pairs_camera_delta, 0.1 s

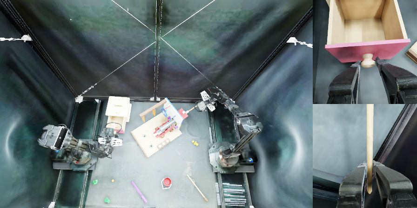R 318 4 1316, -42 27 87, -50 -87 3, 8. L -286 203 1213, 6 -40 91, 100 8 -3, 24. Camera 1248, 2 -44 -90

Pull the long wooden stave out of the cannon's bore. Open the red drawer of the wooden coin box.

R: position x=+16 y=+14 z=-6 rotation rx=+0.4 ry=-0.3 rz=+0.5 grip=-8 | L: grip=-24
